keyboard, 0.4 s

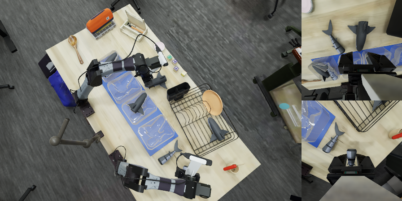R 205 1151 -77, 15 94 30, 96 -6 -29, 45. L -19 1157 491, 14 99 4, 39 -2 -92, 75. Camera 1258, 0 96 29, 100 0 0

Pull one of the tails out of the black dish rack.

R> a6 r4 s11 k1 q8 j1 x45 L> d12 f1 s2 e1 j1
